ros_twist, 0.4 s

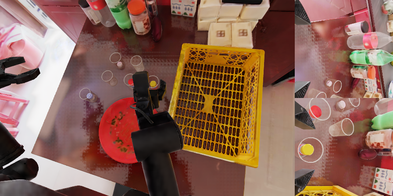R 423 -21 107, 73 19 -65, 25 -97 -1, 82. L 374 454 247, 75 -28 -60, -36 -93 -1, 103. Camera 189 -183 722, 25 25 -94, 23 -95 -19

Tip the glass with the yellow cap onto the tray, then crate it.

right_twist: {linear: {x: 0.019, y: 0.004, z: -0.051}, angular: {x: 0.00, y: -0.01, z: 0.00}}
right_gripper: {position: 0.082}
left_twist: {linear: {x: 0.000, y: 0.000, z: 0.000}, angular: {x: 0.00, y: 0.00, z: 0.00}}
left_gripper: {position: 0.103}
